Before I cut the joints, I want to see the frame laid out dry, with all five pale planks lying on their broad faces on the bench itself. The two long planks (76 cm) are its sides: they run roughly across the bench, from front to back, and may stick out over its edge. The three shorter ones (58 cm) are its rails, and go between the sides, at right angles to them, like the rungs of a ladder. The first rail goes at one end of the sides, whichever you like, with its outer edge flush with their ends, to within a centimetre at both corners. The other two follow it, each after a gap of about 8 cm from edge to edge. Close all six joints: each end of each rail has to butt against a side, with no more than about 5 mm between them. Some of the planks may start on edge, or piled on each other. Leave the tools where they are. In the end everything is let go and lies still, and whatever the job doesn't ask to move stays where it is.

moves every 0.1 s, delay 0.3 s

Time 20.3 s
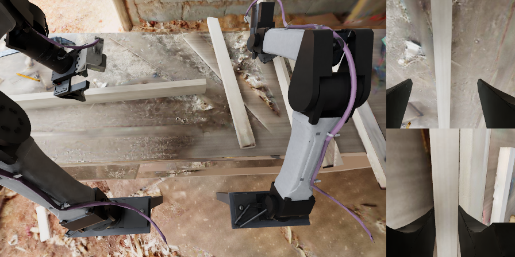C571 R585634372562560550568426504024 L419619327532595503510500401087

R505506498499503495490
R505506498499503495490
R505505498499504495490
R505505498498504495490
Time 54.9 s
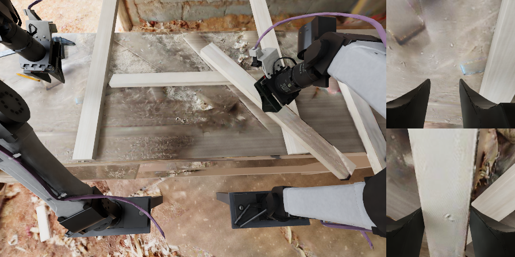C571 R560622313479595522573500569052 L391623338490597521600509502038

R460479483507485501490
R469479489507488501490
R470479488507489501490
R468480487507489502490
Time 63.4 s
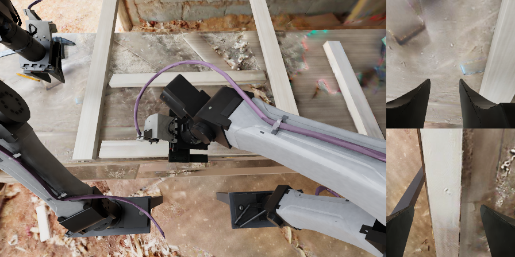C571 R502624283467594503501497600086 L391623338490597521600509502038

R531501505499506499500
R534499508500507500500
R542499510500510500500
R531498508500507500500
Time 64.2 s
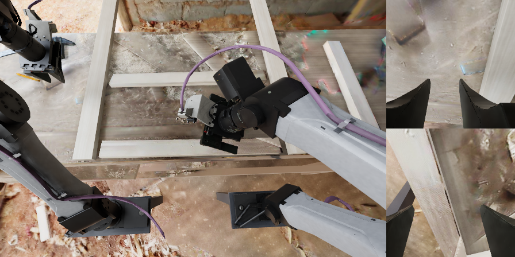C571 R524623290469594512524496597086 L391623338490597521600509502038

R528498510500506500500
R532500510498507500500
R540502513497509500500
R528501511498505500500
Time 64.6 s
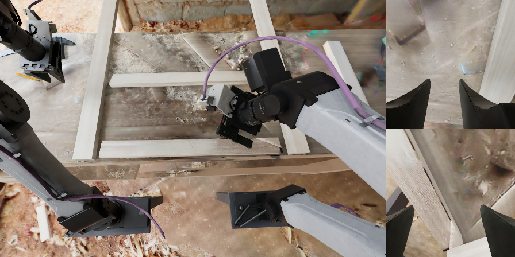C571 R535621294470594516535495594086 L391623338490597521600509502038

R527500512499505500500
R531497514500506500500
R539496517500509500500
R530496514500506500500
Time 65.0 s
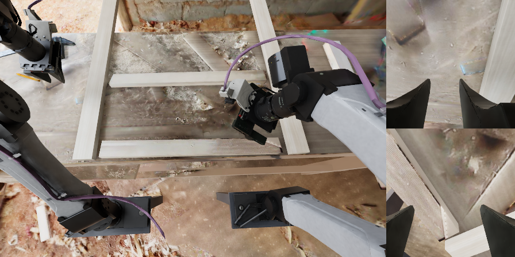C571 R547623296473595517545497589086 L391623338490597521600509502038

R530496514500506501500
R534495514500507501500
R541495517501509500500
R531495514501506500500
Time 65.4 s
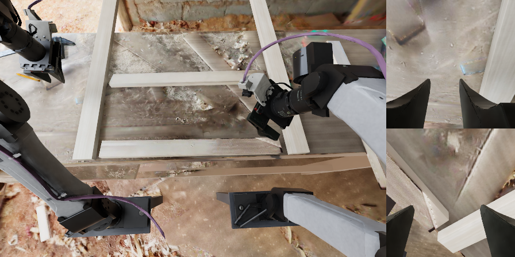C571 R558623299475595519554497584086 L391623338490597521600509502038

R531495513501506500500
R535495514501507501500
R542495516500510501500
R532496513500507501500
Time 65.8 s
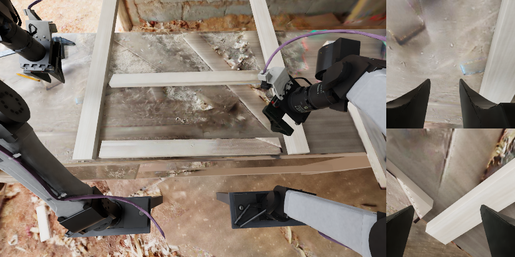C571 R568623301477595522562497578086 L391623338490597521600509502038

R532497512501507501500
R536496513501508501500
R543496514500510501500
R533497512500507501500
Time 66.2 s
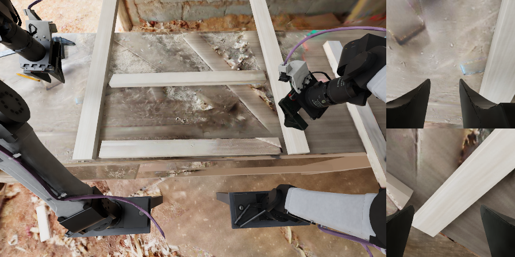C571 R580622305480595524571497571086 L391623338490597521600509502038

R533497511500508501500
R537497512500509501500
R544497514501511501500
R534498510500509501500
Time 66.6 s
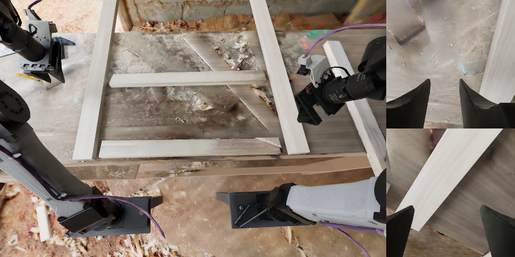C571 R592622307482595526578497563086 L391623338490597521600509502038

R534498510500510501500
R537497511500511501500
R545498512500514501500
R535500508499512502500
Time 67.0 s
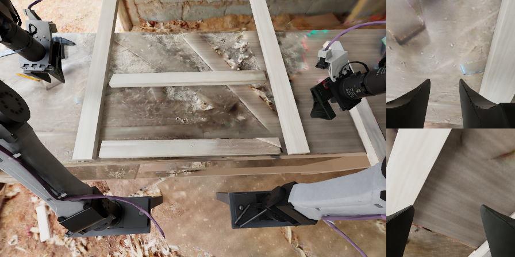C571 R603621311486595529584496555086 L391623338490597521600509502038

R535500508499512502500
R538499509499513502500
R546499510499516502500
R536501506499513502500
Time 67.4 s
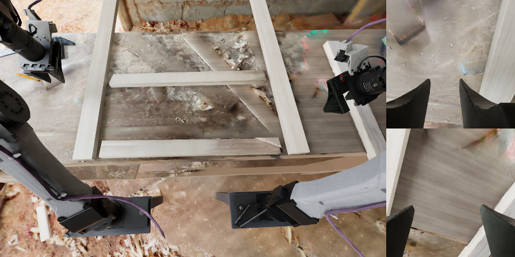C571 R615620314489594531589496545086 L391623338490597521600509502038

R536502506499513501500
R539501507499514501500
R547501509499515501500
R537503504498513501500
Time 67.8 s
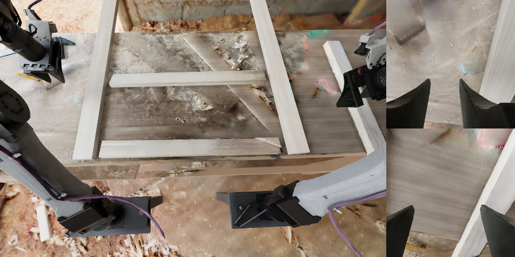C571 R627619317492594532594497533086 L391623338490597521600509502038

R537503503498513501500
R537501504498513501500
R541501505499514500500
R532504500498512500500
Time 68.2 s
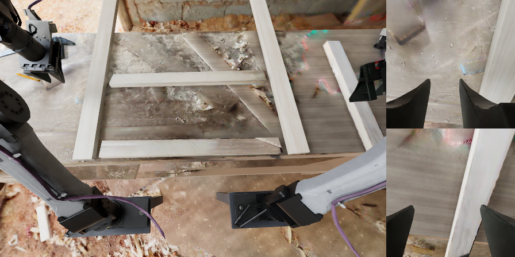C571 R638619320495594534598497522086 L391623338490597521600509502038

R524512498497509501500
R518516497496508502500
R517519497496507503500
R515520495496507503500
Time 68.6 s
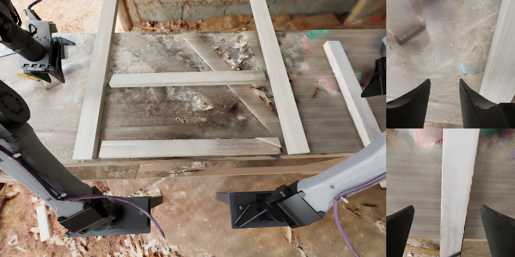C571 R648618322499594534599497512086 L391623338490597521600509502038

R513515495497505501500
R509512495498504501500
R507511497498502500500
R506514498
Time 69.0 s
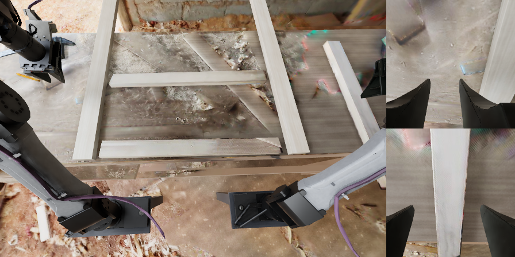C571 R651622322498595532600500507086 L391623338490597521600509502038

R506517498497501500500
R503520496496500501500
R502520495496500502500
R502519495496500502500
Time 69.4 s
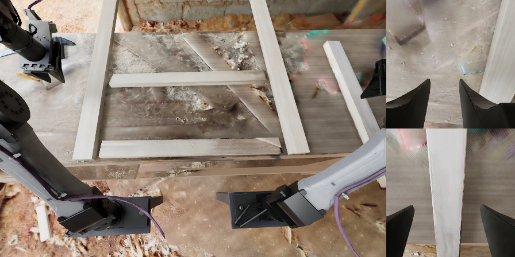C571 R652622323499595533600499507086 L391623338490597521600509502038

R502517496497500501500
R502516496497500501500
R502514495497501502500
R503511496497501501500
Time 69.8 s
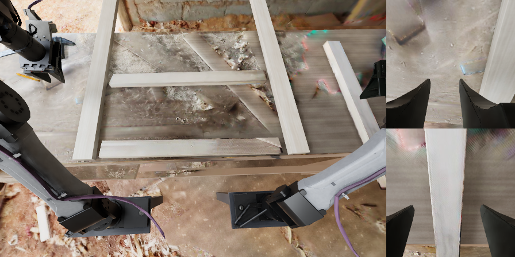C571 R652623323499595532600499507086 L391623338490597521600509502038

R503510497497500501500
R503510497
R503510497
R504510497
R504509497
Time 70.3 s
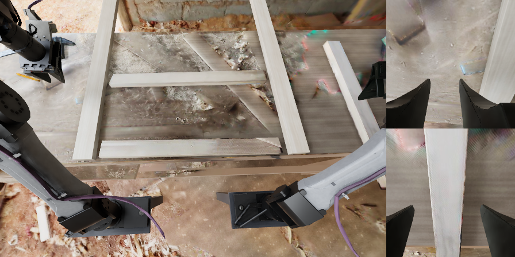C571 R652625322498595532600500507086 L391623338490597521600509502038

R504509497
R504509497
R504509497
R504509497
R504509497
R503508497
R503504498
R503500499
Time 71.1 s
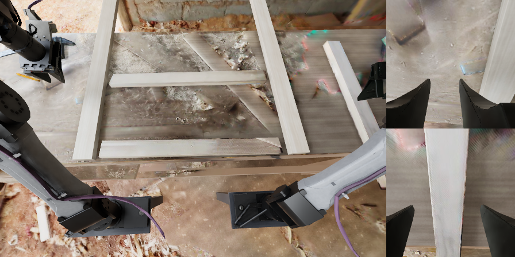C571 R652626322498595531600500507086 L391623338490597521600509502038

R503499499
R502499499
R502500499
R502500499
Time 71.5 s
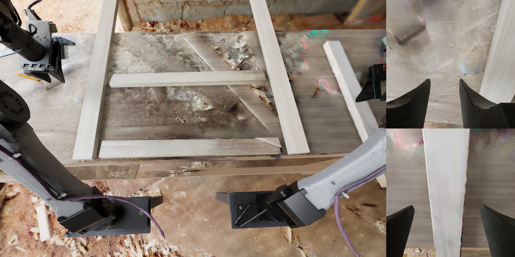C571 R652627322497595530600501507086 L391623338490597521600509502038

R502500499
R502500499
R502500499
R502500499
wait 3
R501510499
R500518499
R499519497
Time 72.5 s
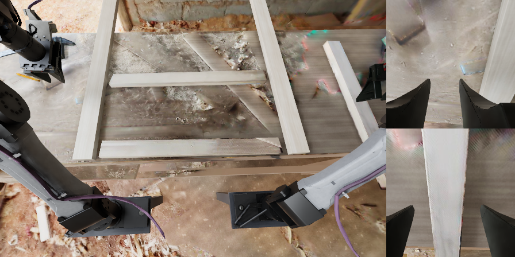C571 R652627322497596530600501507086 L391623338490597521600509502038

R496518495
R498515498
R497515497
R497512497
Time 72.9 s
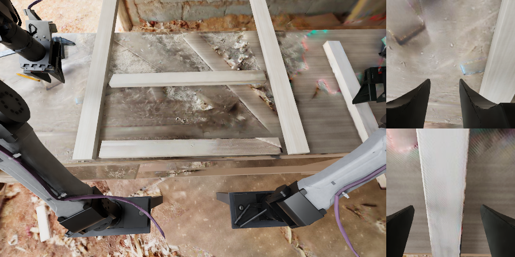C571 R653632322498595530600500507086 L391623338490597521600509502038

R497508497
R498507498
R498508498
R498510498
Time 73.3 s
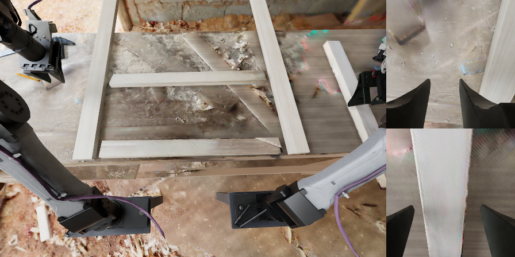C571 R652636322498596529600501507086 L391623338490597521600509502038

R497511497
R497508497
R497506497
R498504497
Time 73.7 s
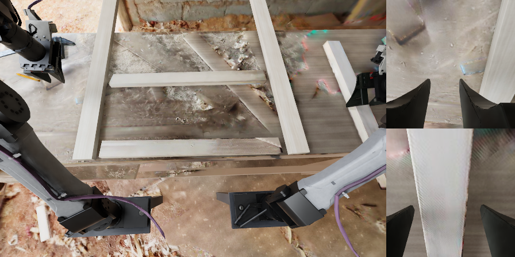C571 R653638322498595530600500507086 L391623338490597521600509502038

R498504498
R498504498
R498504498
R498504498
R498504498
R498504498
R498504498
R498504498
R498504498
R498503498
R498501498
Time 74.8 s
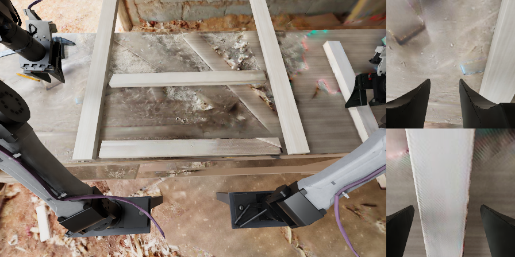C571 R653639322498595530600500507086 L391623338490597521600509502038

hold
hold
hold
hold
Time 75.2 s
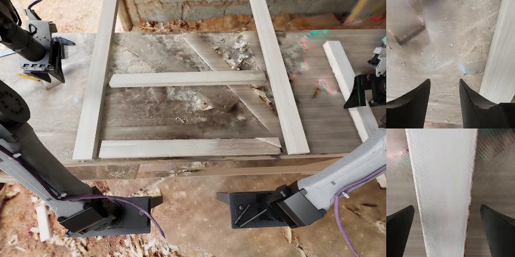C571 R652640322497596529600501507086 L391623338490597521600509502038

R500498500
R501497500
R501497500
R501497500
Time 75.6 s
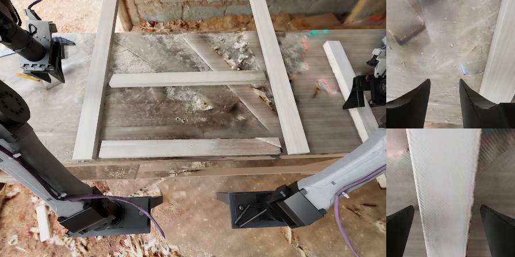C571 R652640321497596529600501507086 L391623338490597521600509502038

R501497500
R501497500501501499460
R501497500501501499460
R498496499500500500460
R497497499500500501460
R498497499500500501460
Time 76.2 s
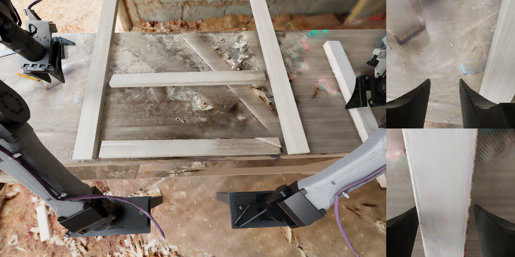C571 R652641322498596529600500507061 L391623338490597521600509502038

R498497499500500501460
R500483502502500499490
R503469504503500497490
R506449507506500494490
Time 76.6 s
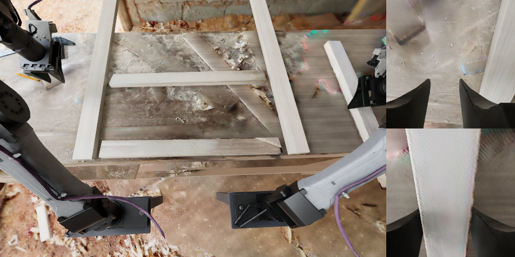C571 R653641322498596529600500506053 L391623338490597521600509502038

R512429511509500490490
R512421513511500488490
R513427514511500488490
R508426511510499489490
R493432509508496491490
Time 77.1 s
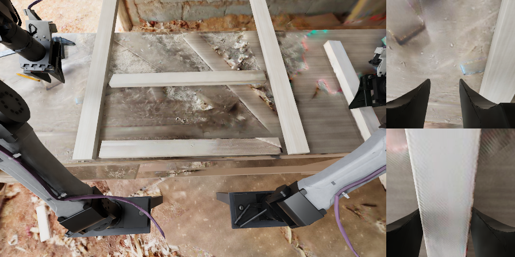C571 R651637321496596528600502506053 L391623338490597521600509502038

R480437508507492492490
R468446507507488492490
R457457507506485493490
R453466510506483494490
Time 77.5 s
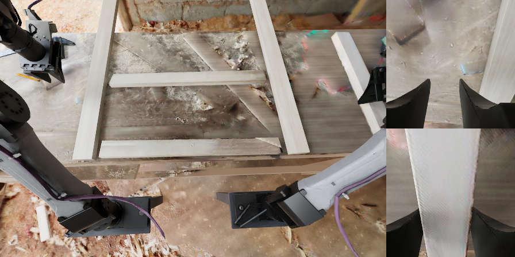C571 R652629321498596529600500507053 L391623338490597521600509502038

R466469510506487495490
R468470509507488495490
R466469509508487494490
R457468508508486495490
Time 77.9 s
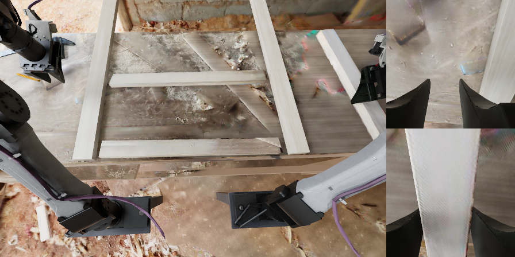C571 R639625320495596528598500519053 L391623338490597521600509502038

R466466512509488495490
R466468513509487495490
R464471511509487496490
R456473508508486497490
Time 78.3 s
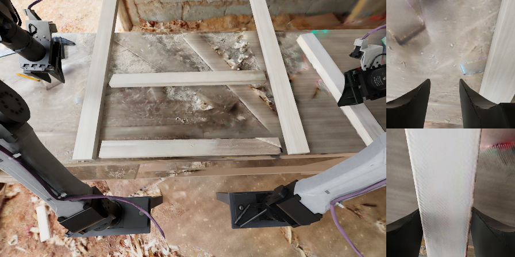C571 R628626319492596526595500530053 L391623338490597521600509502038

R466472510508488497490
R466472512509488497490
R463474510509487497490
R455476508508486497490
